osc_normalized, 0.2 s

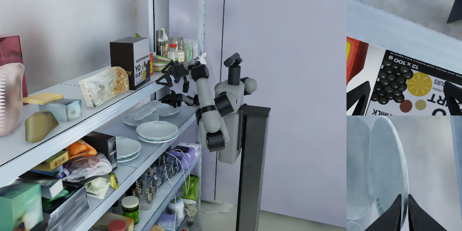R 467 -174 134, 76 65 -6, 7 2 100, 8. L 275 248 399, 94 -1 -35, -12 94 -32, 89. Camera -362 1679 779, 35 -87 -34, -93 -37 0

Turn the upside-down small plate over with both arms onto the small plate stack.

[-0.001, -0.007, 0.031, 0.130, 0.141, 0.077, 1.00, -0.023, -0.091, -0.035, 0.069, 0.045, -0.072, -0.99]
